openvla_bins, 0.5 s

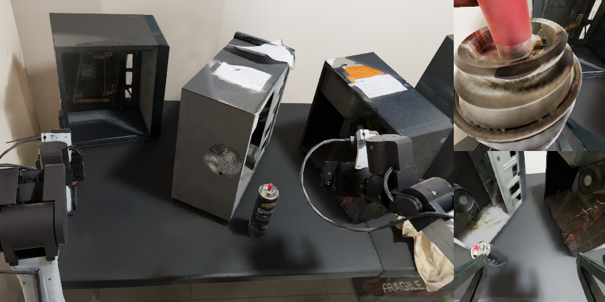R 254 47 845, -18 -15 97, 98 3 19, 98. L -426 14 997, -32 -39 86, 95 -8 31, 47. Camera 862, 15 -72 -68

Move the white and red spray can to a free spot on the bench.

128 128 128 128 128 128 255 128 128 128 128 129 127 96
